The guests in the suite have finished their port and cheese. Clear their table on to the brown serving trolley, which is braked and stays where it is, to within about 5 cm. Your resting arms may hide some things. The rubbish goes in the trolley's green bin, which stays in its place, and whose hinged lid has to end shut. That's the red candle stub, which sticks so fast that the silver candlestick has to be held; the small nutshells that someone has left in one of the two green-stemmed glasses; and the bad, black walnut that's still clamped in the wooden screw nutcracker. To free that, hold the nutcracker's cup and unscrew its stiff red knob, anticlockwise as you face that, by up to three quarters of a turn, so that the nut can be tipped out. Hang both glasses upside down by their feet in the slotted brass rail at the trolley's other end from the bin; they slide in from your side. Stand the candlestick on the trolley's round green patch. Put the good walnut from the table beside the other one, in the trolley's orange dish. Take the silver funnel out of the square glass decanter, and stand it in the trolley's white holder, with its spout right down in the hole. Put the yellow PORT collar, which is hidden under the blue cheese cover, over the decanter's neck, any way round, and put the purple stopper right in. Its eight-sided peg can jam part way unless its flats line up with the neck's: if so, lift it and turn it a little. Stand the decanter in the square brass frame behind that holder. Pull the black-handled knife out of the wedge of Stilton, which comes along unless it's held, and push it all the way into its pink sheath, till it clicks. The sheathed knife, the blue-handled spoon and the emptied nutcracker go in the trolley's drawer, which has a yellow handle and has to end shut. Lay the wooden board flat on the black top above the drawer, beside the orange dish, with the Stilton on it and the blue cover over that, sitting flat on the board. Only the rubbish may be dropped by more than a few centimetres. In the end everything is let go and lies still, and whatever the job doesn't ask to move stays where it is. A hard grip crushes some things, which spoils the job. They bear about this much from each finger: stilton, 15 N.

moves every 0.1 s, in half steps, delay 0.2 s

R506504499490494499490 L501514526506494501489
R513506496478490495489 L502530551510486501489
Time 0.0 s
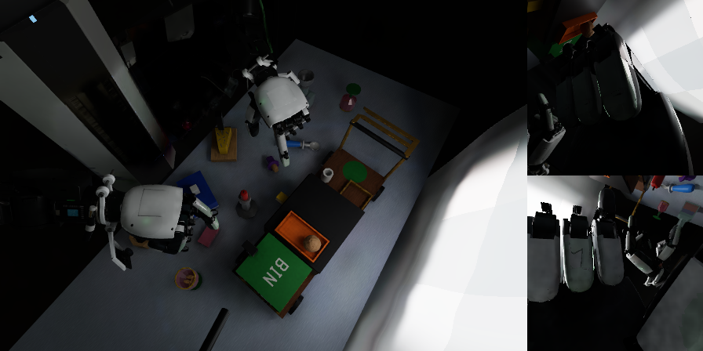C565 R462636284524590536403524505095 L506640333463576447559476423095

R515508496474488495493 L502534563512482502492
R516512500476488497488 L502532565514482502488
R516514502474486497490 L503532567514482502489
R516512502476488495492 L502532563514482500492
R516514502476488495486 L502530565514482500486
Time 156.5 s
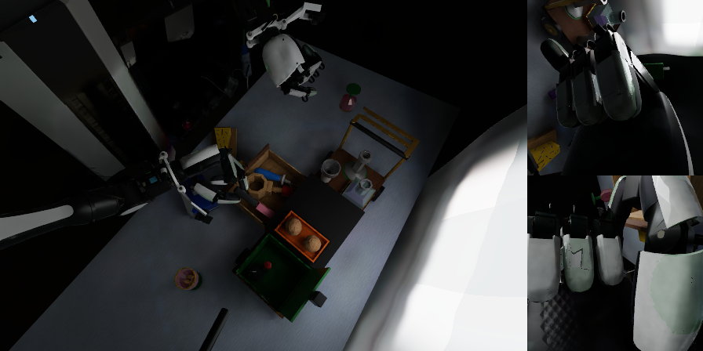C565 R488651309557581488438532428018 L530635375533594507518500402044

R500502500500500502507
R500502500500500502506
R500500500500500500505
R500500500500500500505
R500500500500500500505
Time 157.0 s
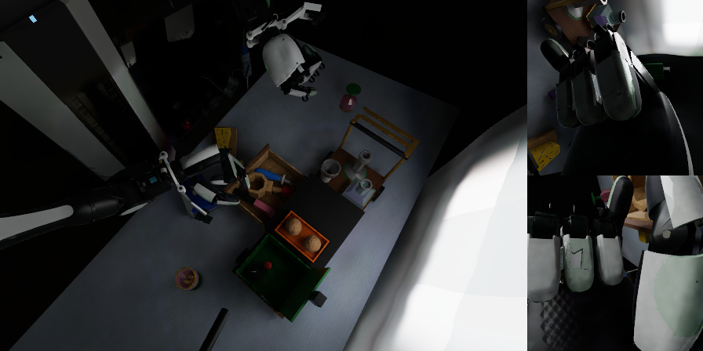C565 R488652309556582488438532428023 L530635375533594507518501402044

R500500500500500500505
R500500500500500500505
hold
R489476507 L475514487499506504484
R478454511 L453528474501512508484
R474438517 L438536466501514510489
R468452484502506502500 L432540463500516512476
R460472450501514506500 L430542461498516514479
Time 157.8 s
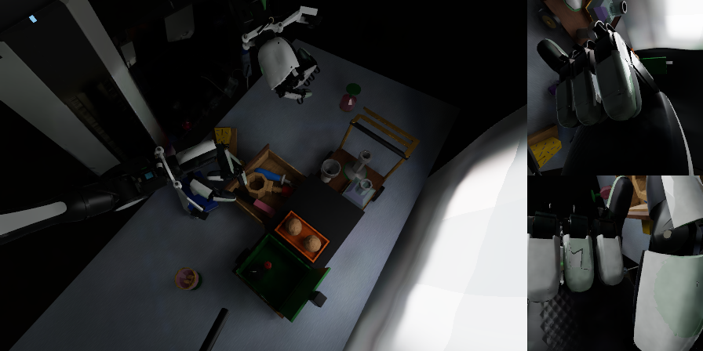C565 R485646311556582488438531428024 L525638372532594506513502401033

R454486432501516508500 L432540463498516514485
R453494425499518508500 L434540463500514512485
R452498421497518508500 L434540461500514512488
R451502423499518510500 L433540459498514514494
R467502445497512508500 L453528474499510510500
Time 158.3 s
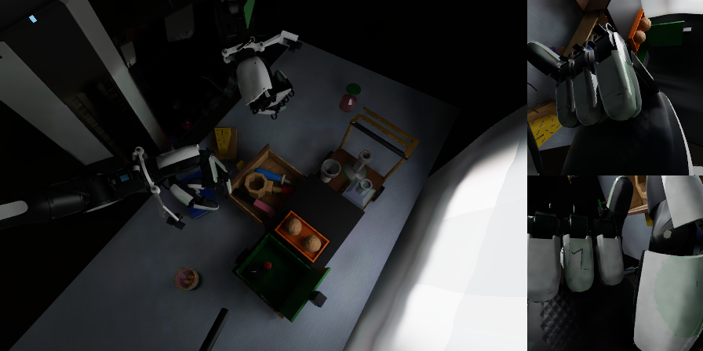C565 R476643300550585484429530436024 L510646364526597503499503400000

R467500445497512506500 L457528470499510510500
R461500441499516508500 L455532462499514508500
R453502429497518510500 L448538453497516510500
R469500446497512506500 L460530469499510510500
R466498447497512506500 L476524465497508506500
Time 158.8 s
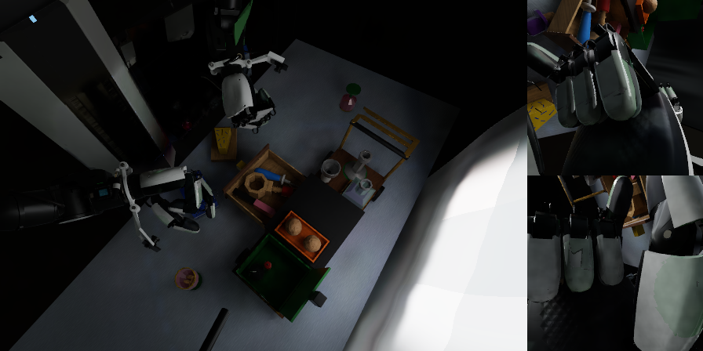C565 R467643287542588479420525445024 L500653356520598501489503401000

R459500440497516508500 L488524454496508503500
R453500429497518510500 L491528444496508503500
R466498449497512508500 L488522464498506504500
R466496449495512507500 L495514473
R459496444497516508500 L503510476500504502500
